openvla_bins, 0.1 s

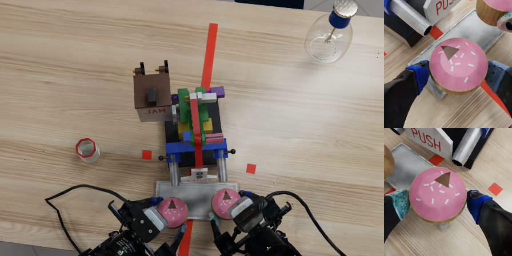R 66 144 837, -48 -47 73, 81 -57 17, 60. L -38 161 838, 63 -41 66, 67 72 -20, 60. Camera 895, 0 -32 -95

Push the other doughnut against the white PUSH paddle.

126 128 127 130 127 128 162 128 125 128 129 127 124 160
